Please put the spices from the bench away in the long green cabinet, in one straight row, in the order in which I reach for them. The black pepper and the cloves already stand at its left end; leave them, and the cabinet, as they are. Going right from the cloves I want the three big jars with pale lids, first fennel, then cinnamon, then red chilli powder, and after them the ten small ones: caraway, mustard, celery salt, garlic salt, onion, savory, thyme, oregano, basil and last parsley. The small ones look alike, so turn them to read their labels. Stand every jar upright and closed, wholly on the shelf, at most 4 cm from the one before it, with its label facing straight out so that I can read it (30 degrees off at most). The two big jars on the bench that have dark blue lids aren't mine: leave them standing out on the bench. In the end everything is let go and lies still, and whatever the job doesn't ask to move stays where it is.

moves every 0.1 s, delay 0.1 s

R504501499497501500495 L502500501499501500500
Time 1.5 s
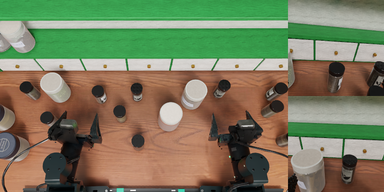C570 R564684304498505600600492502102 L449677304518512598598497482103

R507501499494502500495 L504501502497501501500
R515500497488504501486 L509501504494503502490
R521493496485504501489 L513495506492505503490
R523488496484504502482 L516488508492505504486
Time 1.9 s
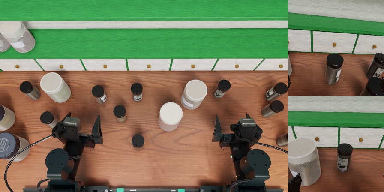C570 R570689302506521598600493496087 L452684305521525595598494479093

R521488496483502502487 L518479510493506506490
R519489496482501503491 L519478512493506507485
R521489496483500502500 L518479514493506507490
R523489497483500502500 L519483514492506507494
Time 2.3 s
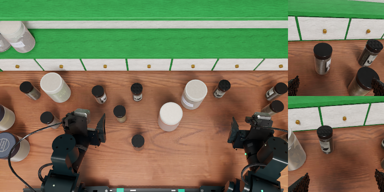C570 R579690298512547588599496488072 L459685308527541587596496472074

R524489497483499502500 L519484515492506507500
R526489498483499502500 L521483516492507507500
R529489498483498501500 L521483517492507508500
R531490498483498501500 L523483518492507508500
